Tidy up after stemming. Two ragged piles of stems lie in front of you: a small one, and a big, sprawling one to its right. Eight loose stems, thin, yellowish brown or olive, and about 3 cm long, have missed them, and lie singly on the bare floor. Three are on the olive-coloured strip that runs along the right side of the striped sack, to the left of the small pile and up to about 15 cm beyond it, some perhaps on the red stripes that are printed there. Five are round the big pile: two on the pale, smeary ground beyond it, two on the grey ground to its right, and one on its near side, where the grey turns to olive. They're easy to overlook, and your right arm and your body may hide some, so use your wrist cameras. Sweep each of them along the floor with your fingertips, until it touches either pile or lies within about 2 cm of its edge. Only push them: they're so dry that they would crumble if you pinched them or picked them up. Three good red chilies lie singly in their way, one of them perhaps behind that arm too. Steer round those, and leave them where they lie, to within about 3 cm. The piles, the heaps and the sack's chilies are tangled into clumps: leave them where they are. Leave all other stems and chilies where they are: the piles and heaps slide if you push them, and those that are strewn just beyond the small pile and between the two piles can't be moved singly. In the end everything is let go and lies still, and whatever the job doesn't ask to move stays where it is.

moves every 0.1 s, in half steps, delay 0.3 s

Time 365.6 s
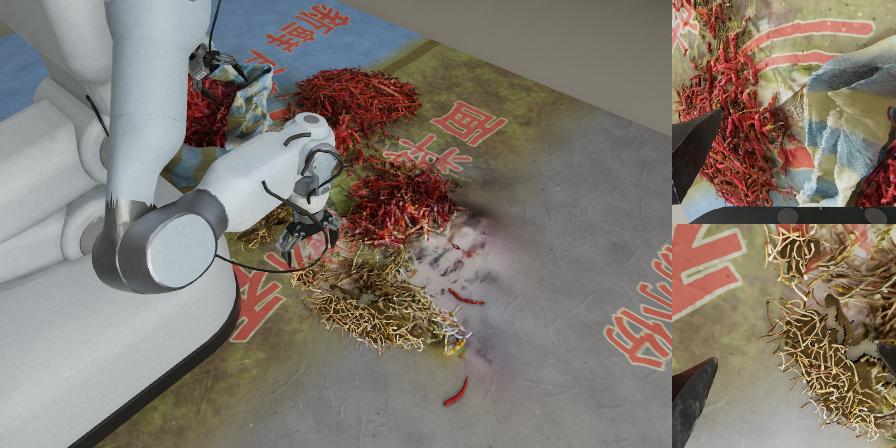C546 R486716430500600500584500554101e441623354 L431701563558581499419558486101e311591557

hold
hold
hold
hold
hold
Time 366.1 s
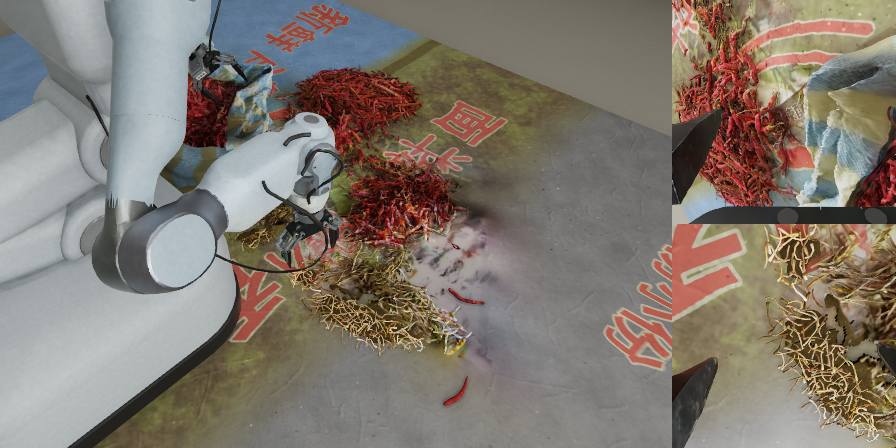C546 R486716430500600500584500554101e441623354 L431701563558581499419558486101e311591557

hold
hold
hold
hold
hold
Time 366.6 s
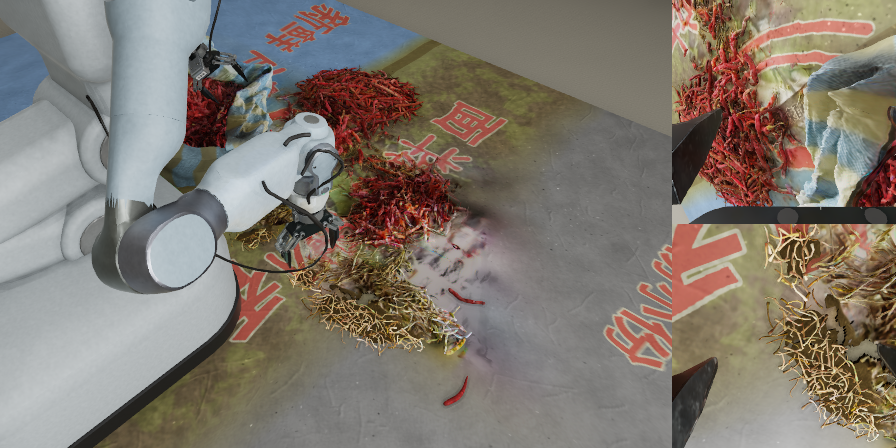C546 R486716430500600500584500554101e441623354 L431701563558581499419558486101e311591557

done
